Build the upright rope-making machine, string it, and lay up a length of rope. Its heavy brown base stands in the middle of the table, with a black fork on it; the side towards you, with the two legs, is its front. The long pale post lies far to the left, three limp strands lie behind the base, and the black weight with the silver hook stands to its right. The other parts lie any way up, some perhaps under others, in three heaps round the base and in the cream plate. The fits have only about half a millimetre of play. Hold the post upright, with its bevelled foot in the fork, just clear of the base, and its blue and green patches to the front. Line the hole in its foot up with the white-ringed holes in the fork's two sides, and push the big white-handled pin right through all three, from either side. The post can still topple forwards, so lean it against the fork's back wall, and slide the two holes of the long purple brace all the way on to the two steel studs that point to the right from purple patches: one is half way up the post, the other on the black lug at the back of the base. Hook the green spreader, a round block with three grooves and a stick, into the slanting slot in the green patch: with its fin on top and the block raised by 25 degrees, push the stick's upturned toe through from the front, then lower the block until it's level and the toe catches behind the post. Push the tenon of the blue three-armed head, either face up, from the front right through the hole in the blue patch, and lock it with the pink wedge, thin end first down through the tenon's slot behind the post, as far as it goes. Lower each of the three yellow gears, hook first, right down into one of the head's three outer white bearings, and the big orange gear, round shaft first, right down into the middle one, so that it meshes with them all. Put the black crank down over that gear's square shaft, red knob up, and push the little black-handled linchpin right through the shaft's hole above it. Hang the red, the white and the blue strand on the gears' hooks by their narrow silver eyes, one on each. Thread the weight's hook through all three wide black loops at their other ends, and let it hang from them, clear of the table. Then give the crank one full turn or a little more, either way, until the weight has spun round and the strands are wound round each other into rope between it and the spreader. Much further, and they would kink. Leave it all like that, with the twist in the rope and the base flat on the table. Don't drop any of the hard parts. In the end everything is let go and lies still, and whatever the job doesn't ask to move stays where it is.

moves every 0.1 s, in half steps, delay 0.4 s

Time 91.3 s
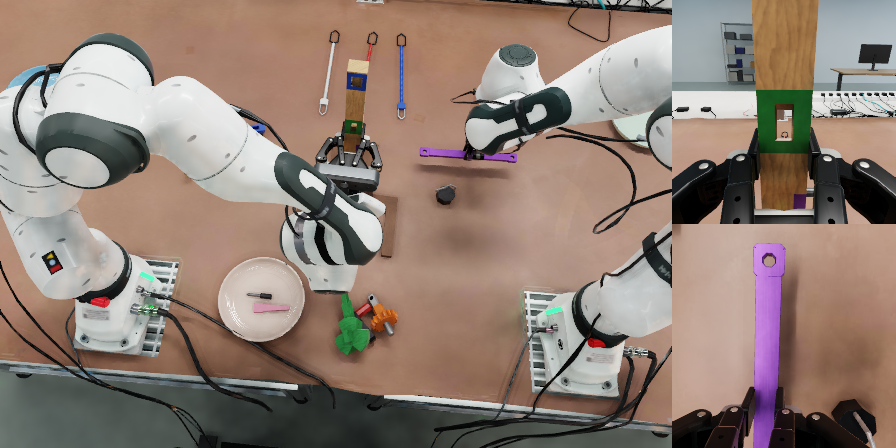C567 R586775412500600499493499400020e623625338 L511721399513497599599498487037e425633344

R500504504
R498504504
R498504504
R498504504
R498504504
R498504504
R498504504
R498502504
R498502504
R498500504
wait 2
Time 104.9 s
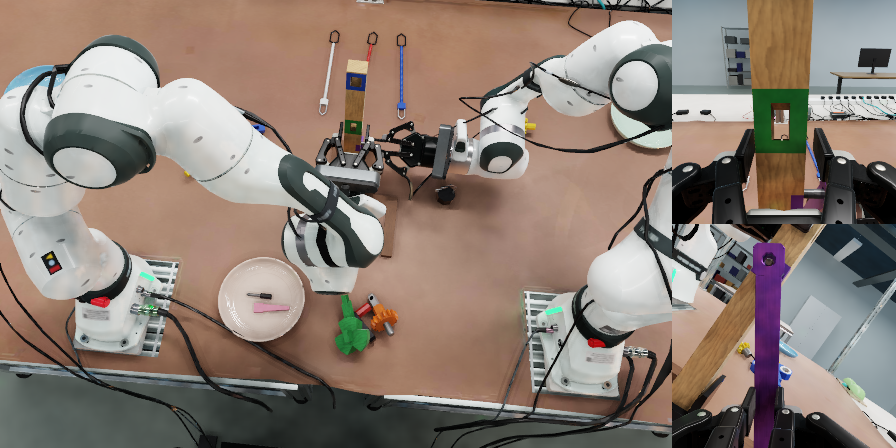C567 R522756409401498514512446584020e628647369 L511721399513494599599498487052e426634344

L496502500
L496502500
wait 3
R500500500
R494500500
R490500501500502498490
R484500501
R480500503
R476500504e500504504
R474500504e502506506
R472500506
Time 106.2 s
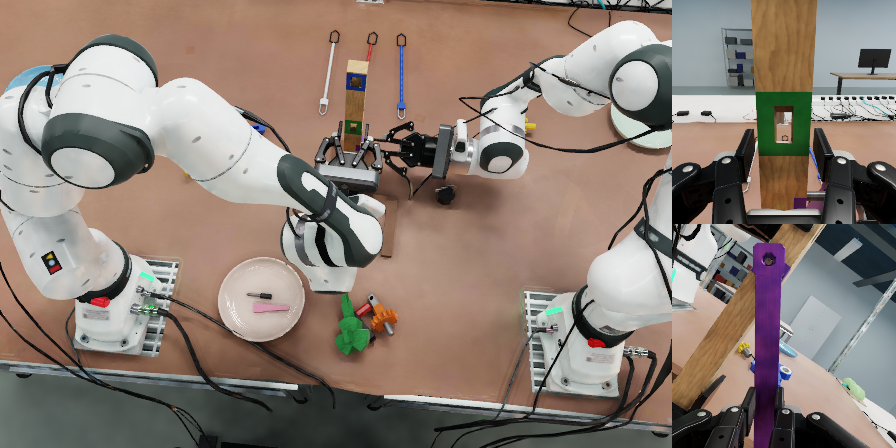C567 R522756409401499514512446583020e628647369 L511720399513494599599498487052e426634344

R472500506
R472498506
R474500508
R476500506
R476500506
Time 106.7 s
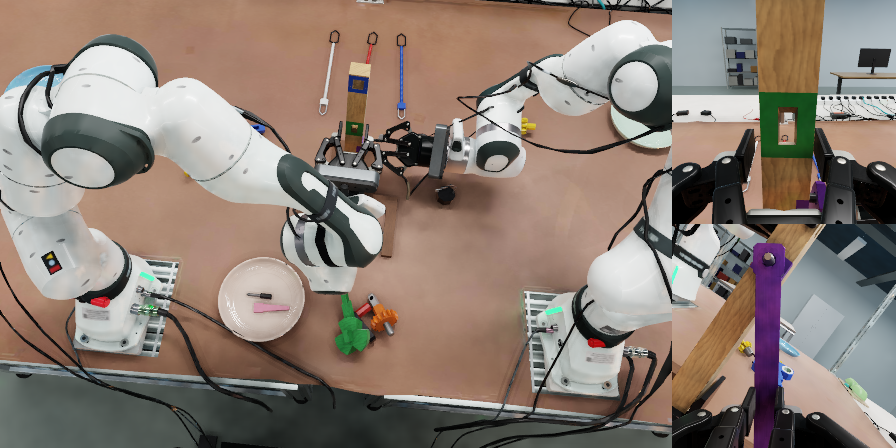C567 R519756409401500513511445583020e627647369 L511721399513494599599498487052e426634344

R476500506e507510510
R476500506e507510510
R474500508
R474500506
R474500506
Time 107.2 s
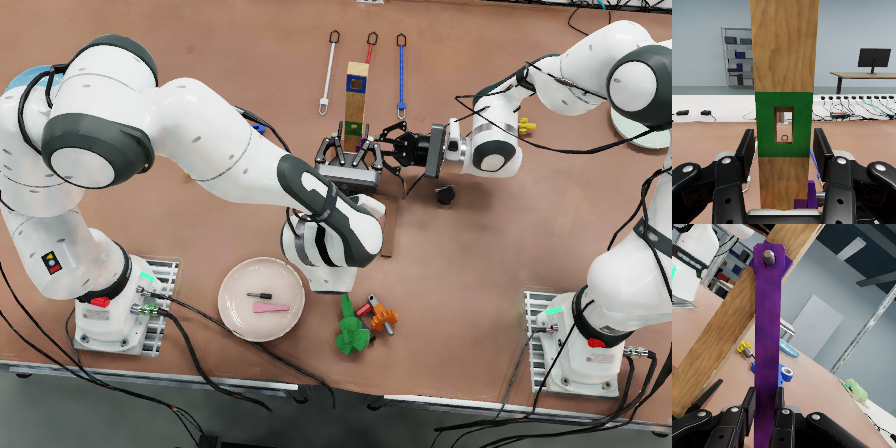C567 R518756409401500513511445583020e627648370 L511721399513494599599498487052e426634344

R474500506
R474500506
R500500500500500500490
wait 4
Re500500500
Re496500498
hold
hold
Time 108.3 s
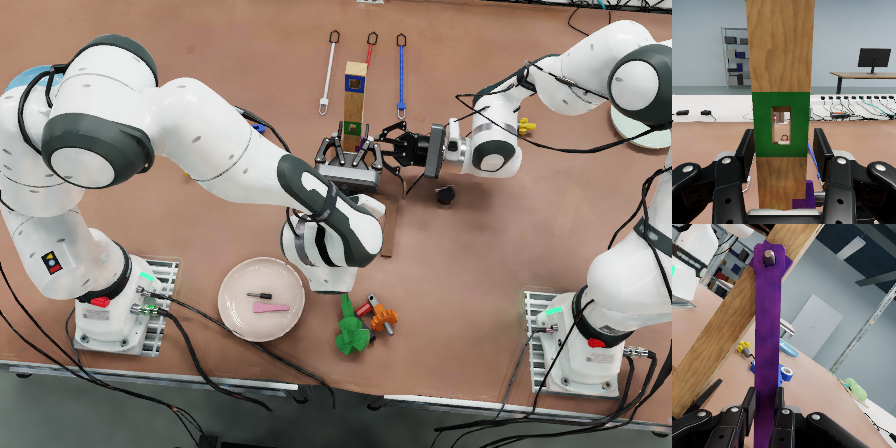C567 R518756409401500514511445583020e628648370 L511721399513494599599498487052e426634344

L497502478
L493504454
L479502429
L466498414
L467494422
L444486443
L424482467
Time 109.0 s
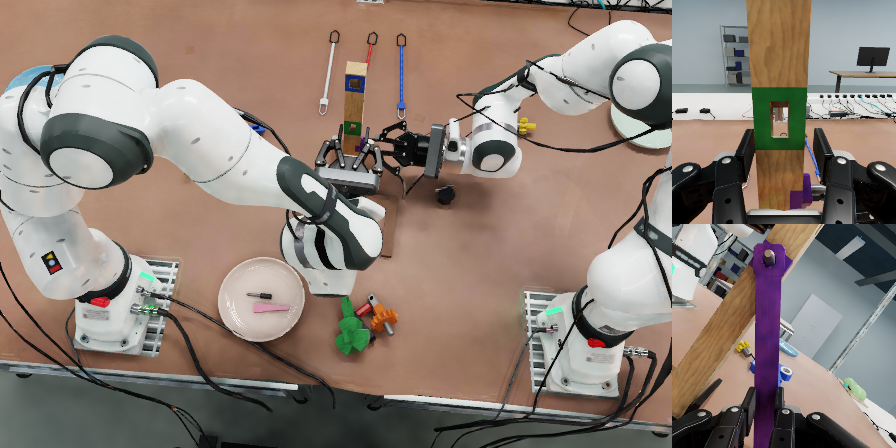C567 R518756409401500514512445583020e628648370 L510722396514496599599498486052e426633343

L403476482
L419474489
L418476503
L417482517
L408488528
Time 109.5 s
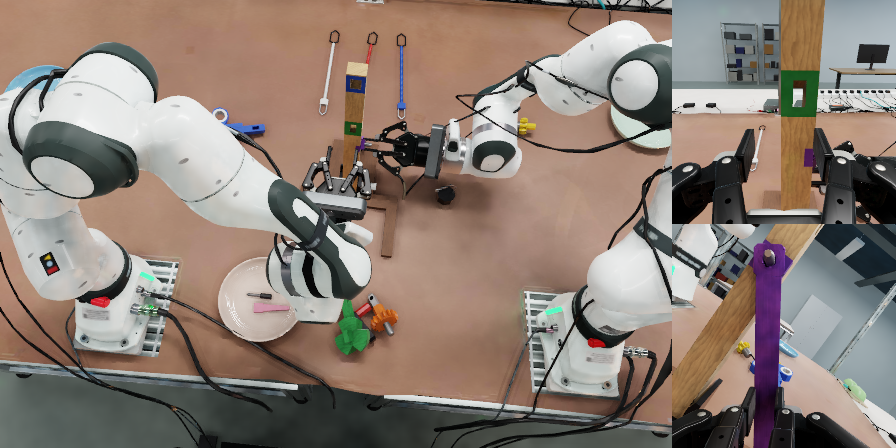C567 R518756409401499514512445583020e628648370 L503722385514496599599498486052e424631339

L423490525
L426490533498498498500
L430492541494496498500
L425496551490494499500
L441492542492496499500
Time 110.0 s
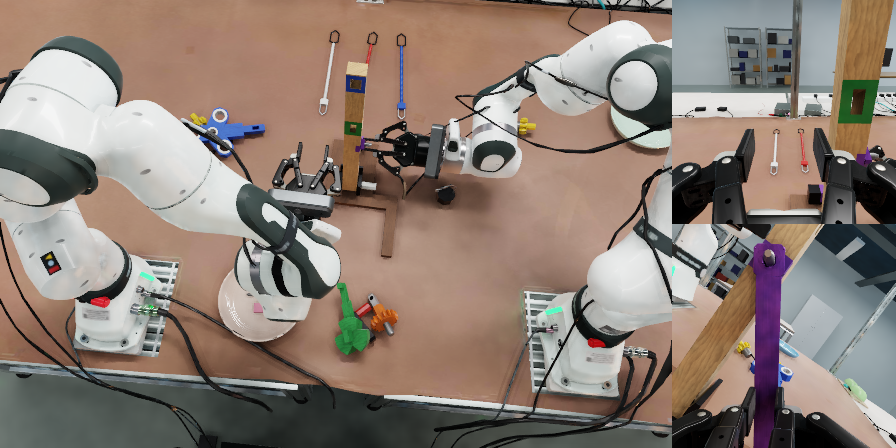C567 R518756409401499513512445583020e627648370 L487720388513495599599498487052e414625334

L441492548486492499500
L441496554480490497500
L440498562472486498500
L436498570468484500500
L439496574466482502500
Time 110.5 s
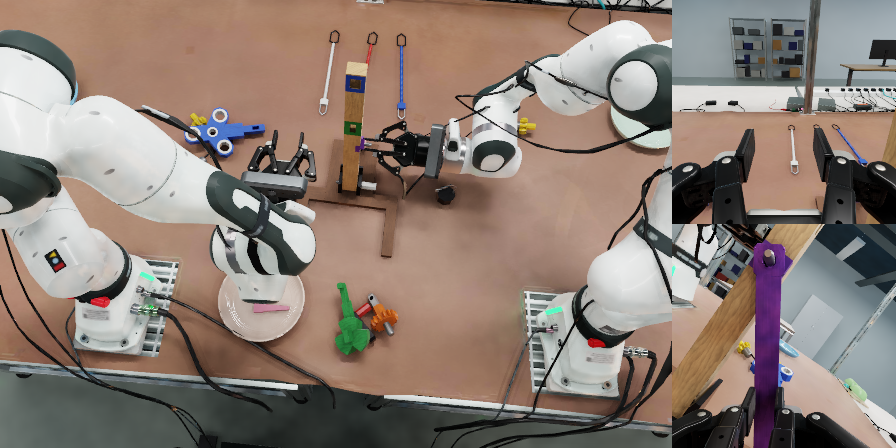C567 R518756409401500513511445583020e627648370 L475722396511501599599498489052e403621330

L448492565470484504500
L452496565468484504500
L452504567466484504500
L460506559468486504500
L460508565466486504500
